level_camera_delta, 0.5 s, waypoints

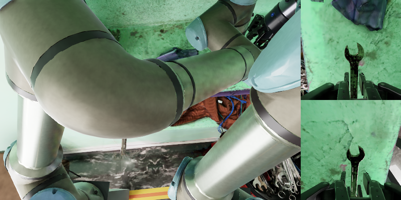R 341 643 472, -34 94 -3, 10 1 -100, 35. L 280 668 465, 22 97 12, -11 -10 99, 21. Camera 759, -1 93 38, 100 1 0

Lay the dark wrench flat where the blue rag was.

R494516499500501500499 L500500500500500500479
